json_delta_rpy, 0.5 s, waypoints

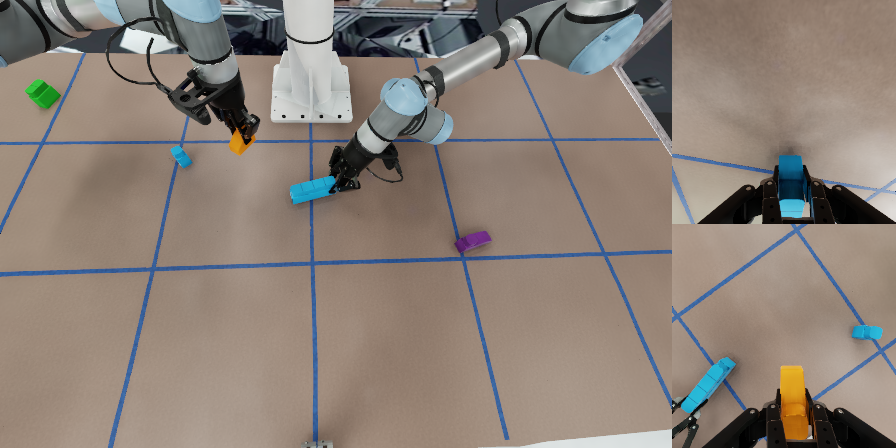R 318 -171 158, 0 -1 -100, -60 -80 1, 31. L 388 49 36, 12 -48 -87, 97 25 0, 32. Camera 805 4 703, -41 7 -91, 6 100 5

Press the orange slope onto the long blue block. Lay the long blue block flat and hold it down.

{"right": {"position": {"x": -0.1, "y": -0.1, "z": -0.1}, "grip": 0.17}, "left": {"position": {"x": -1.0, "y": -0.6, "z": -4.1}, "rotation": {"roll": -0.1, "pitch": 0.0, "yaw": 0.0}, "grip": 0.17}}
